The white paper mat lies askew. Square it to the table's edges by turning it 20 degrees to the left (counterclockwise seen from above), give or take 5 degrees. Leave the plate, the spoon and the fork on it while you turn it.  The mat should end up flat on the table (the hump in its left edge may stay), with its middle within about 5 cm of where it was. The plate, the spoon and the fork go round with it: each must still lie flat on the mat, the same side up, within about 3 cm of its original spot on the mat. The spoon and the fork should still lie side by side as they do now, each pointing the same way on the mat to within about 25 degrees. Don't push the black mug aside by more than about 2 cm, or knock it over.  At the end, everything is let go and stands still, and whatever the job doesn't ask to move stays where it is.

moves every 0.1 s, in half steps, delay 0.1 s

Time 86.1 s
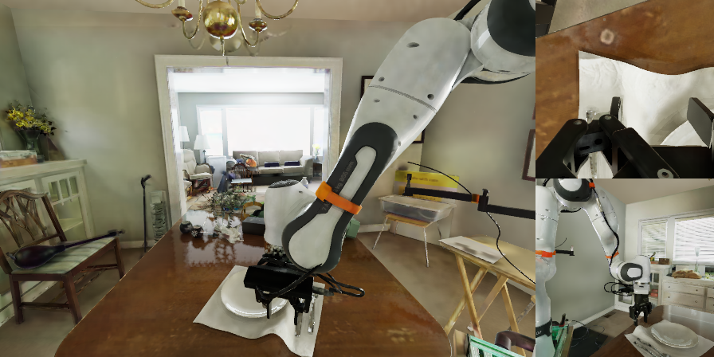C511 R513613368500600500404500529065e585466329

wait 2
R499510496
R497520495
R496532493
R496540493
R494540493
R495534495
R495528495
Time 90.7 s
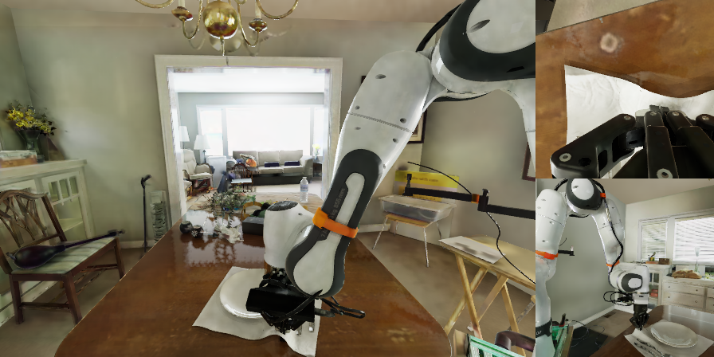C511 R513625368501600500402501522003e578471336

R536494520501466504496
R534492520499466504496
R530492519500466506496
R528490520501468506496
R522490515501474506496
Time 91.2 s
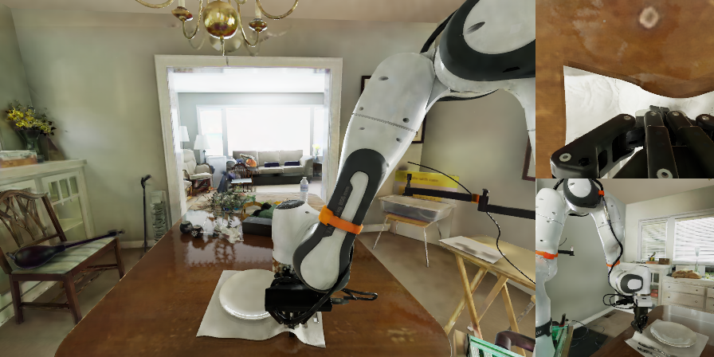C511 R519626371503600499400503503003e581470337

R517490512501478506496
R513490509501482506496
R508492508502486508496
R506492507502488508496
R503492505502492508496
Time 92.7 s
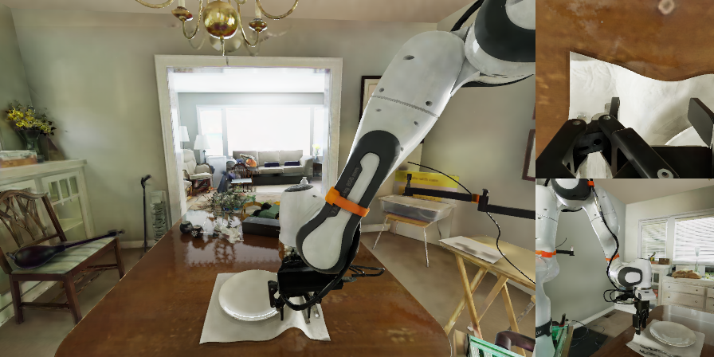C511 R521614374500600500400500490071e589465331

R511362493500500500513
R510384491
R508428490
R503464489
R501488487
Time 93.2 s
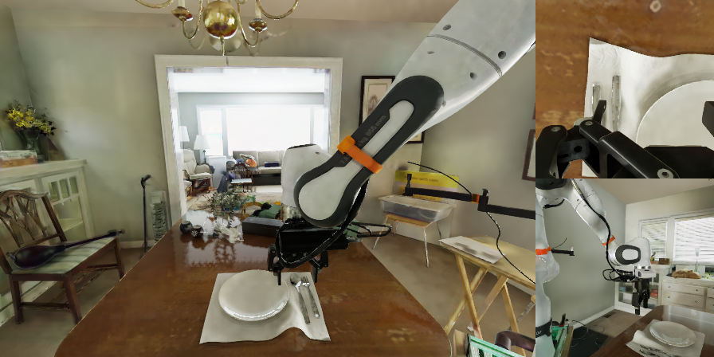C511 R522593375500600503400500490088e601460315

R499500488494500500500
R497502488494500500500
R495500489494500500500
R496500491
R495498495
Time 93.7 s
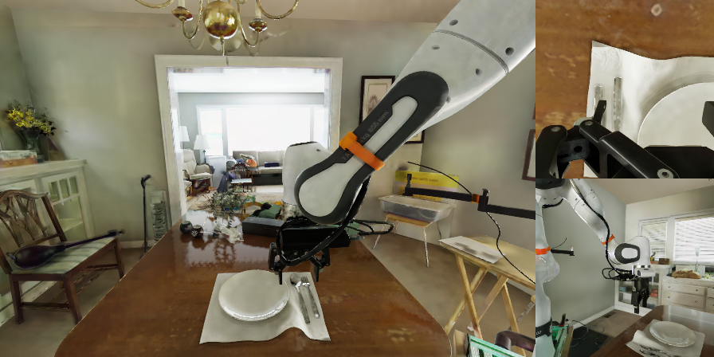C511 R523592374500600501400500490088e602460314

R493498498
R494498500
R494498501
R496500501
hold
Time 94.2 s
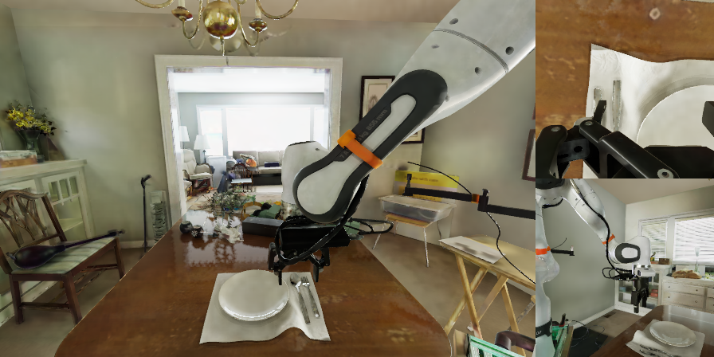C511 R522592373500600500400500490088e602460314

hold
hold
hold
hold
hold
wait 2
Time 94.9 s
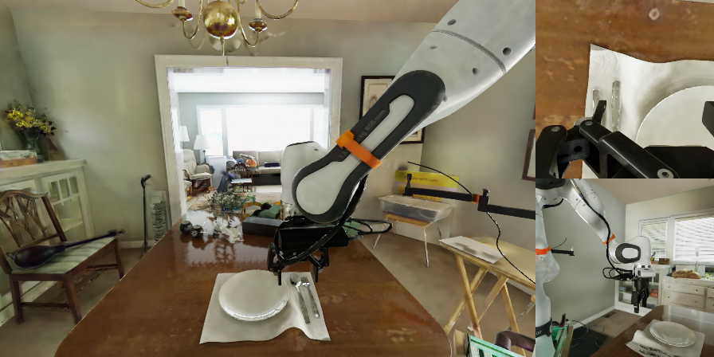C511 R522592373500600500400500490088e601460315

hold
hold
hold
hold
hold
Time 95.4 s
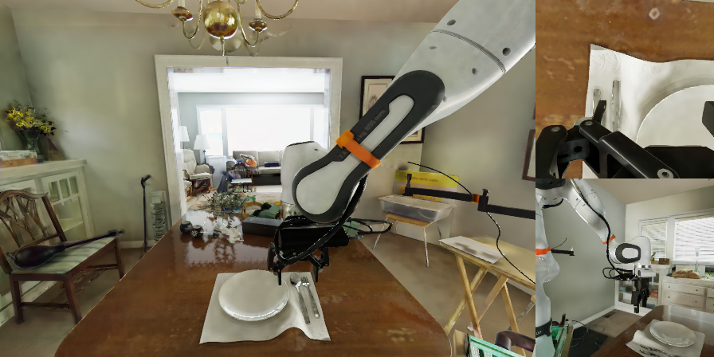C511 R522592373500600500400500490088e601460315

done
